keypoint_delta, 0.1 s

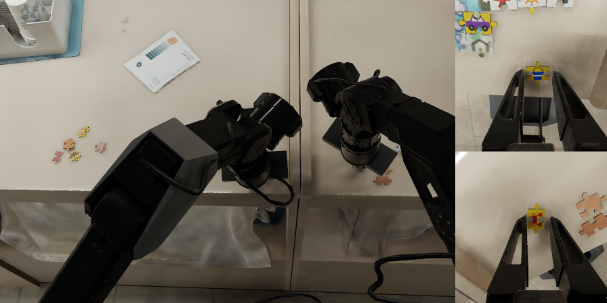R 153 848 395, 12 98 16, 78 0 -62, 18. L -21 848 370, 1 98 20, 100 -1 1, 23. Camera 862, -8 89 44, 100 8 0

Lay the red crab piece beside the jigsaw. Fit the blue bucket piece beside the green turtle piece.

R500504500501500497494501503 L500504501494500497503500497
